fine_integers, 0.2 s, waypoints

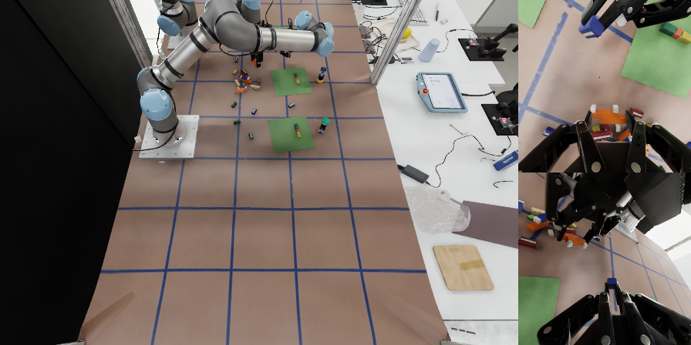R 504 162 83, -72 39 -58, 0 83 56, 15. L 393 80 56, 7 -9 -99, 45 -89 11, 63. Camera 416 -1107 1033, 0 47 -88, 100 1 0
50440,16195,8329,2945,-22556,-6957,1469,39252,8011,5585,29515,7103,681,6343

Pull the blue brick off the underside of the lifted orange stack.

52715,16045,4074,-2922,-23084,-4199,1369,38205,6008,2000,30383,8179,7,6086
